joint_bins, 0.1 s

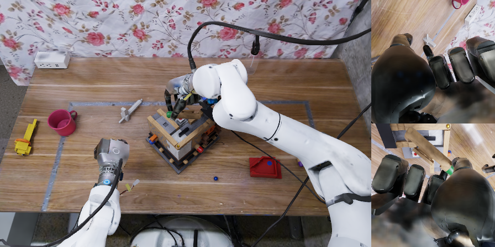R joints 20 -32 -66 -109 -10 -49 67, 542 39 322, -35 28 -90, -94 -14 32, 17, tips 3 -158 236, 4 -184 238, 9 -150 145, 31 -152 139, 49 -153 126. L joints 62 54 32 -143 99 34 -59, 468 224 171, 30 30 -90, 93 12 35, 27, tips -33 153 226, -32 190 223, -17 159 128, 3 163 122, 21 171 111. Camera 109 -12 1041, 49 1 -87, 2 -100 0

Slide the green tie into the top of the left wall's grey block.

141 134 124 153 146 138 129 0 128 128 128 128 128 128 128 128 128 128 128 128 128 128 128 122 115 141 131 152 122 125 81 128 128 128 128 128 128 128 128 128 128 128 128 128 128 128
